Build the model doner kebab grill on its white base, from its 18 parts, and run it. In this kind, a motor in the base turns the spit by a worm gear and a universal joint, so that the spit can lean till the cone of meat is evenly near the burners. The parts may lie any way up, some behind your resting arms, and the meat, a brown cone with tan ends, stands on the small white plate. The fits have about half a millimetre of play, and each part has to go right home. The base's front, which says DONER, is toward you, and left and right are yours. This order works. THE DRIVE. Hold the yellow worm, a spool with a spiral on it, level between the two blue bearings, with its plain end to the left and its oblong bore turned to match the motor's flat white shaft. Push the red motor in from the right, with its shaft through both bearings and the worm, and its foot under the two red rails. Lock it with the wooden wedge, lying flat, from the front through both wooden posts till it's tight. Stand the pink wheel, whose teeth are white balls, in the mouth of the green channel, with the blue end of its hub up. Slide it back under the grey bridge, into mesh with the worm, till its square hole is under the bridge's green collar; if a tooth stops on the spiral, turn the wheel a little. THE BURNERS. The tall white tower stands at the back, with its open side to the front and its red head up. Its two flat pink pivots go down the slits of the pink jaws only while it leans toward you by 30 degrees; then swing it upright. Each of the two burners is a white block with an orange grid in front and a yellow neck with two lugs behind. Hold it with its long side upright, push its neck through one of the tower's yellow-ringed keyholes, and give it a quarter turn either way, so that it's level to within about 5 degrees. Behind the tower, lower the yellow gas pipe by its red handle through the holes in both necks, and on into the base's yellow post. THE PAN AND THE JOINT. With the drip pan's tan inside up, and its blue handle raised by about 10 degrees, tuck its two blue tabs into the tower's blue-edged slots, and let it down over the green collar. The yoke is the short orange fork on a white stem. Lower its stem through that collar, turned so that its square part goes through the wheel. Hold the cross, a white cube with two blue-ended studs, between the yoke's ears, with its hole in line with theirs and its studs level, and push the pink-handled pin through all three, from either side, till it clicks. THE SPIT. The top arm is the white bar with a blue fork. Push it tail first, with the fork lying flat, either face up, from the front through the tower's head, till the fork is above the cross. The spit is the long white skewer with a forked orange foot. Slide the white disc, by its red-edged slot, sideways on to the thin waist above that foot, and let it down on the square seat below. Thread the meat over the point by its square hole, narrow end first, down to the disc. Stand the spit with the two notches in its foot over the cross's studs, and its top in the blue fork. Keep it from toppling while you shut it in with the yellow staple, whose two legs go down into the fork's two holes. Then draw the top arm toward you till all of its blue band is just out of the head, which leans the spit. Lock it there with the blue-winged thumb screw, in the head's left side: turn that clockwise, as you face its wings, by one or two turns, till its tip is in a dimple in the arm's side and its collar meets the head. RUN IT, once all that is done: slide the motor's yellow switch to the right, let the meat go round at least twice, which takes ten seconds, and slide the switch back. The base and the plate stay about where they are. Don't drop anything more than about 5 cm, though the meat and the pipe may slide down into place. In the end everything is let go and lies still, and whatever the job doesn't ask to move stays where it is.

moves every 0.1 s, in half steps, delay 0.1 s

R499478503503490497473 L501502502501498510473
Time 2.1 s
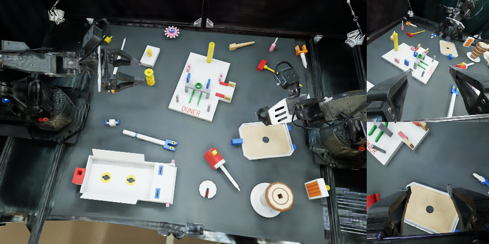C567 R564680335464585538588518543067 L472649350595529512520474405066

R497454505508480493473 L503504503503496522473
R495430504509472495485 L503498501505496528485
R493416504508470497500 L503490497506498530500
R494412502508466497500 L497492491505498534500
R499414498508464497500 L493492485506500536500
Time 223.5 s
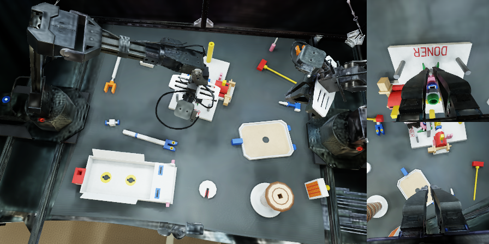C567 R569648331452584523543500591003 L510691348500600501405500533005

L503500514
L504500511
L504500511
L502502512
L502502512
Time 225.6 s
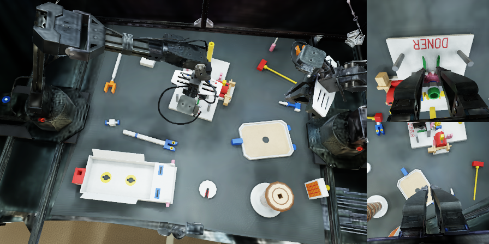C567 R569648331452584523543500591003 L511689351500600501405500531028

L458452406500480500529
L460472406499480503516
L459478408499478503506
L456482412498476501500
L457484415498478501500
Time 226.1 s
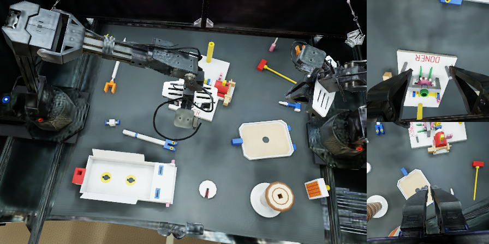C567 R569648331452584523543500591003 L505681337501600502401501513066

L452488413498476501500
L445490413498472501500
L449490422499476503500
L446492425499478503500
L439494424499474503500
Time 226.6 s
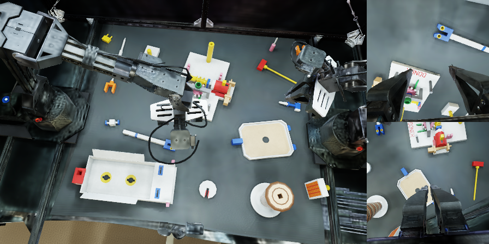C567 R569648331452584523543500591003 L497678322502600501400502490066

L442494429499476503500
L437496431499476503500
L432496430499472503500
L437496439499476503500
L433498438499478503500
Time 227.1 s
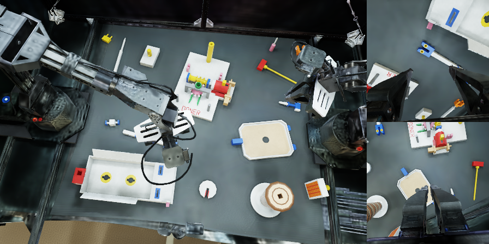C567 R569648331452584523543500591003 L487676310501600501406502467066

L427498440499474503500
L431500445499476503500
L427500444499476503500
L421500446499472503500
L428500455501478502500
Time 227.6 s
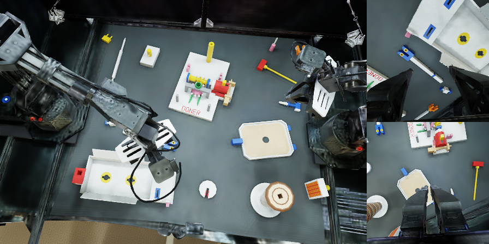C567 R569648331452584523543500591003 L475675300501600501415501447066

L424502456501476502500
L418504458501472502500
L427504463501478504500
L423506467501478504500
L416506469501470504500
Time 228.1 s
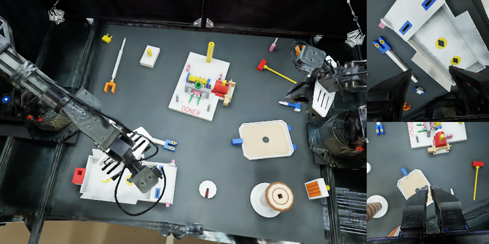C567 R569648331452584523543500591003 L462674291501600500429501429066

L425508472501478504500
L422508475501478502500
L415508478501470502500
L429508482501478502500
L423512484501478504500
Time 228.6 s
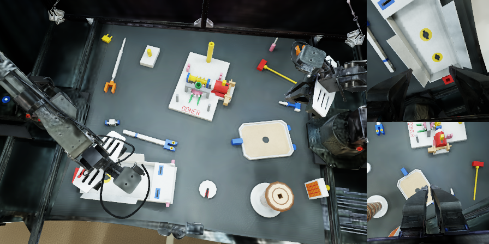C567 R569648331452584523543500591003 L449673286501600500449501414066

L416514488501470504500
L430512492501478504500
L426516493503480503500
L423520498503472503500
L432520499503480503500
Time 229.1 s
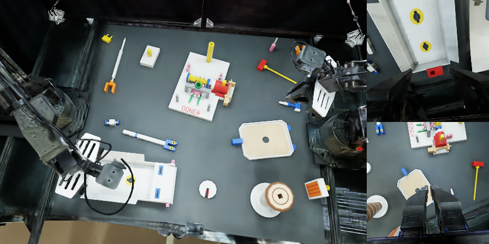C567 R569648331452584523543500591003 L436674284501600499470499405066

L437518502503484503500
L441518507503482503500
L441518507503482503500
L453516505505490503500
L468524506506496504500
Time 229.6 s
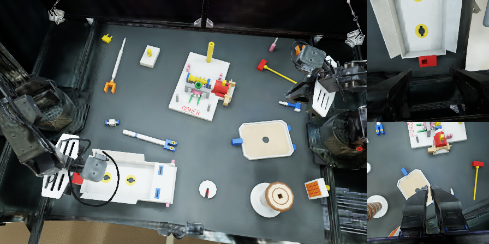C567 R569648331452584523543500591003 L426675283501600498486498401066

L475530508506498504500
L480532509505498503500
L480532509505500503500
L478534510506502504500
L478534510508502504500
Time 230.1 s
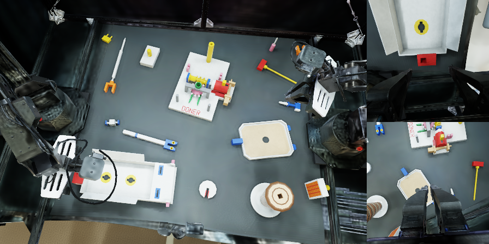C567 R569648331452584523543500591003 L424678283501600497490497401066

L477532508508500504500
L480528509508500504500
L482522510507502502500
L484518510505502503500
L484516510506504504500
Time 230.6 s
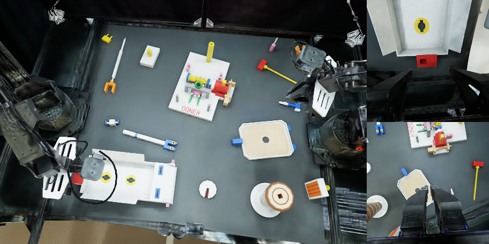C567 R569648331452584523543500591003 L424680283501600497491497400066

L484514510506504504500
L484516510508504504500
L485512507505504503500
L491506503
L497504505
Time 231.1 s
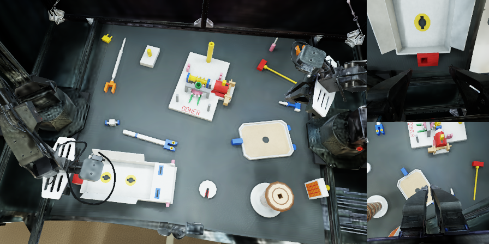C567 R569648331452584523543500591003 L422682284500600499490499401066

hold
hold
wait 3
L499520503
L497538503
L499542503
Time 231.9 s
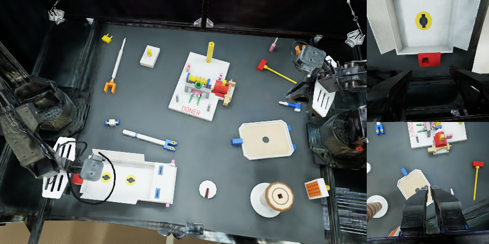C567 R569648331452584523543500591003 L422684284499600500490500401066

L498536501
L500530500
L499524498
L500520500
L499518498
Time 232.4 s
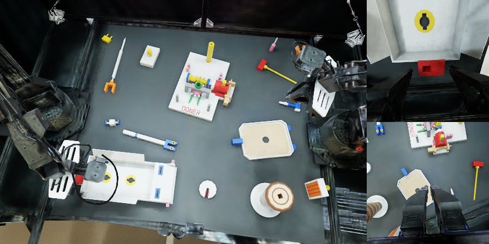C567 R569648331452584523543500591003 L421691285499600500490500401066

L500516500
L500516500
L498516501
L499512498
L499506498
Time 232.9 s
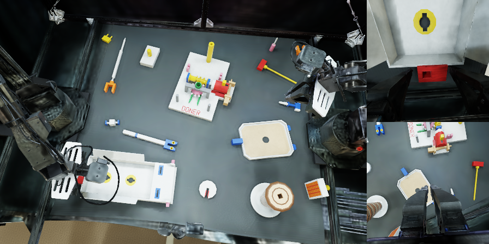C567 R569648331452584523543500591003 L421695285499600500490500401066

hold
hold
hold
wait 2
L498500501500500500460
L500498500500500500460
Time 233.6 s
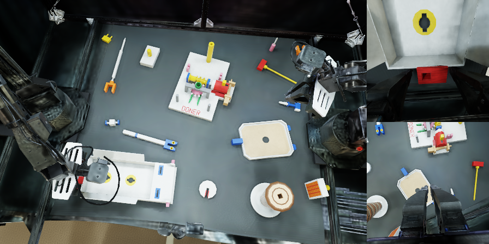C567 R569648331452584523543500591003 L421695285499600500490500401059

L498500501500502500460
L499498498500500500460
L500498500500500500460
L499498498500500500460
hold
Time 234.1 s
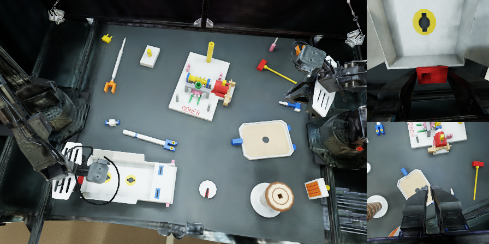C567 R569648331452584523543500591003 L421696285500600500490500401045

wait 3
L516460492498504494490
L533420485495506491490
L563408479494516481490
L585418478496524474490
L601426485498528469490
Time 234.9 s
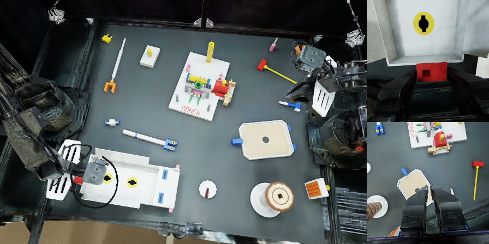C567 R569648331452584523543500591003 L426685283505600500482501402045

L604424488502528468490
L608420495506526466490
L609418499508528466490
L617414503509528463490
L639400500508530455490
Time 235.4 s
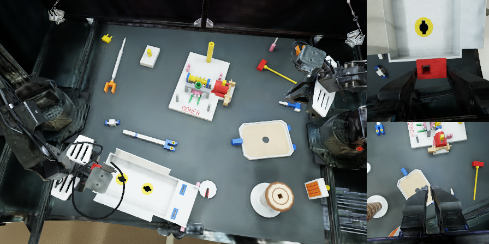C567 R569648331452584523543500591003 L439674285519598506463512408045

L500500500500500500490
L500500500500500500490
L498506494
L498504494
L499504496
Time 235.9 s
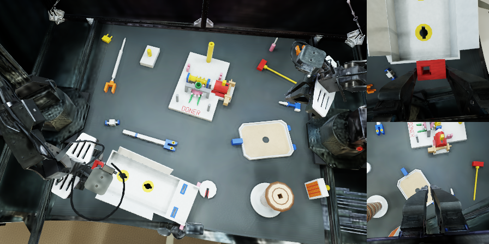C567 R569648331452584523543500591003 L442672286522597507458516410045

hold
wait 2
L485486505497500499490
L470472510497498497490
L481456506493496504490
L501450502493496511490
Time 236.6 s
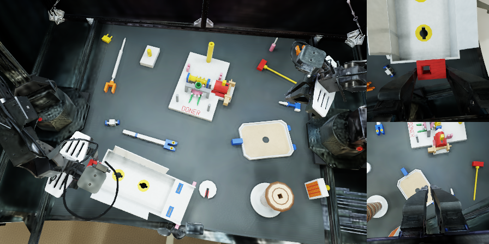C567 R569648331452584523543500591003 L438670286522597506458515410045

L514454497493494517490
L515462499494492519490
L510464499494492519490
L508462499494492521490
L508458499494492521490
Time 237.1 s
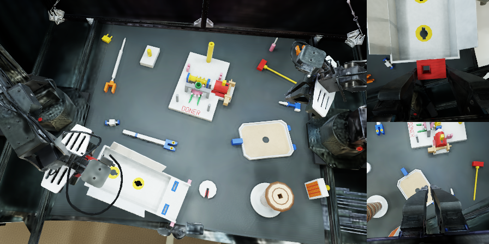C567 R569648331452584523543500591003 L437663287508600504459507409045

L508458497494494521490
L508454499498496520490
L511452501502496518490
L513448500504498518490
L517446501504498518490
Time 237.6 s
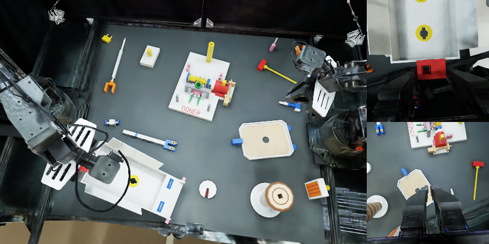C567 R569648331452584523543500591003 L437655288492600505461501408045

L519444500504498518490
L517442501504496518490
L520442502504498518490
L520438504503498516490
L523438505503498516490
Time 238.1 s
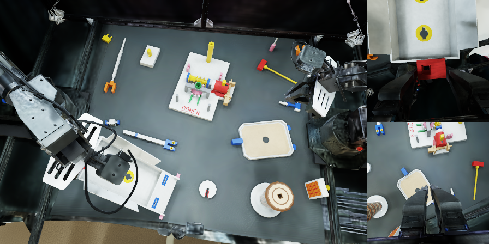C567 R569648331452584523543500591003 L439644288477597510460500408045

L521438506503498516490
L516456505501498510490
L511474503
L509486501
L506490500
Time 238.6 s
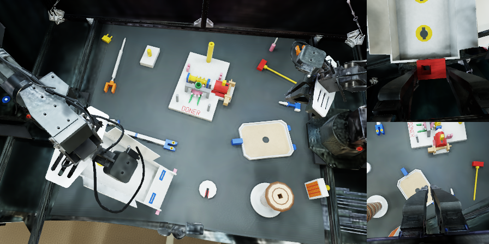C567 R569648331452584523543500591003 L441636289468594514461500408045

L506490500
L506492500
L504494501
L503496501
hold
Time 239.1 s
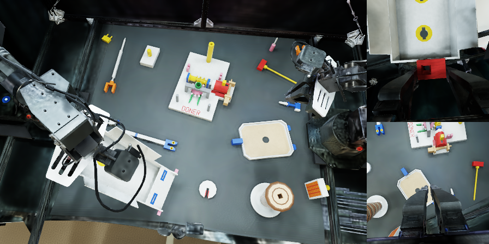C567 R569648331452584523543500591003 L442635289469594512461499408045

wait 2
L503496501500506500490
L511494503499512498490
L515490506500518500490
L516490505502520499490
L519490506503522501490
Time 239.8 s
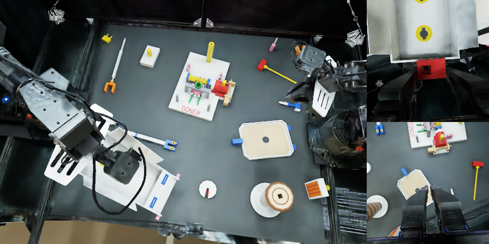C567 R569648331452584523542500591003 L444634290470595513454498411045

L522488508503524501490
L522486509502526499490
L524484509502526499490
L525484511502528499490
L527484510504528499490
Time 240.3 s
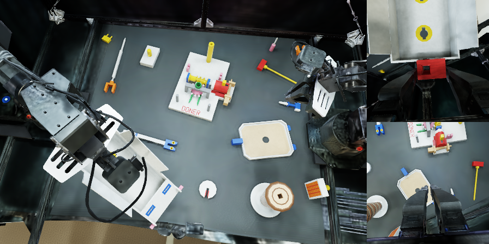C567 R569648331452584523542500591003 L448630291474595519437498423045

L527486512504528501490
L530486513504530501490
L531486517504530501490
L532488519504528501490
L534488520504528501490
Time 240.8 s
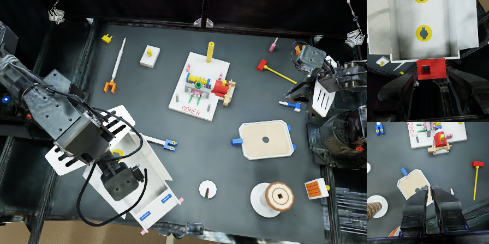C567 R569648331452584523542500591003 L454627294479594527420499440045

L537488521504530501490
L537488521504530501490
L537488521504530501490
L535488522504528501490
L535488522504528501490
